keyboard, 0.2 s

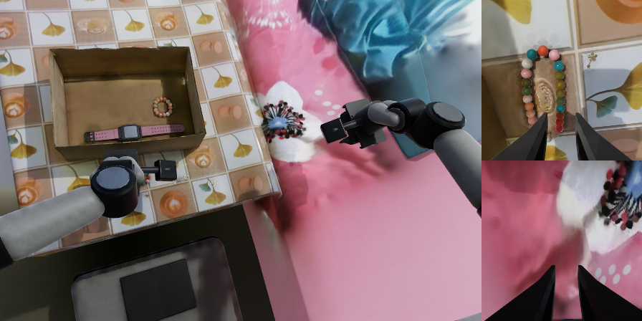R 428 624 262, 0 100 -1, -34 1 94, 21. L -61 758 148, 1 100 0, 13 -1 -99, 24. Camera 798, 26 93 27, 96 -27 0

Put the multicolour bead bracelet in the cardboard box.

R> d4
